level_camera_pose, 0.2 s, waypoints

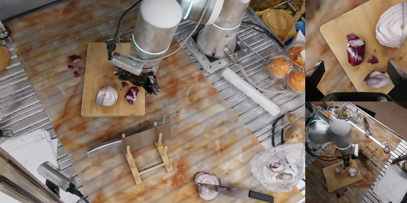R -29 918 519, -18 98 7, -91 -19 37, 96. Camera 999, 4 89 46, 100 -4 0
R493729380482598507409481537096

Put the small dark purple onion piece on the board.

R491727381483598508409482538096
